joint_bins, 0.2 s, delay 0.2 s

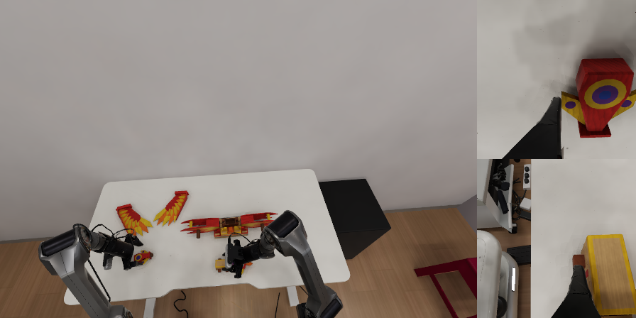R joints 33 128 -38 -55 -44 1, 212 -10 57, 3 71 -71, 100 -5 -1, 52. L joints 26 123 -50 -41 30 -36, 281 369 33, 7 -32 -95, 99 15 2, 79. Camera -61 -56 1073, 63 -4 -77, -8 -100 -1

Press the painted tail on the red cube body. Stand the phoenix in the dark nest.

130 131 126 131 128 127 131 127 131 127 125 126 131 203
